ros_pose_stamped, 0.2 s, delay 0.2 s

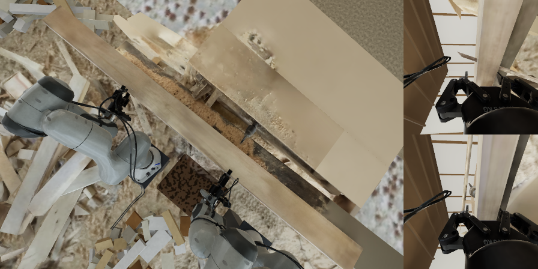R 246 -36 48, 100 6 -4, -4 -1 -100, 76. L 240 761 49, 98 22 -3, -3 -2 -100, 76. Camera 196 127 1094, 11 9 -99, 63 -78 0
right_pose: {position: {x: 0.2456, y: -0.0363, z: 0.0480}, orientation: {x: -0.527, y: 0.491, z: -0.476, w: 0.505}}
right_gripper: {position: 0.0756}
left_pose: {position: {x: 0.2399, y: 0.7615, z: 0.0493}, orientation: {x: -0.563, y: 0.448, z: -0.437, w: 0.540}}
left_gripper: {position: 0.0762}

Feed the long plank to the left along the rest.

right_pose: {position: {x: 0.2483, y: -0.0254, z: 0.0589}, orientation: {x: -0.518, y: 0.484, z: -0.483, w: 0.515}}
right_gripper: {position: 0.0749}
left_pose: {position: {x: 0.2397, y: 0.7741, z: 0.0599}, orientation: {x: -0.556, y: 0.436, z: -0.437, w: 0.557}}
left_gripper: {position: 0.0755}
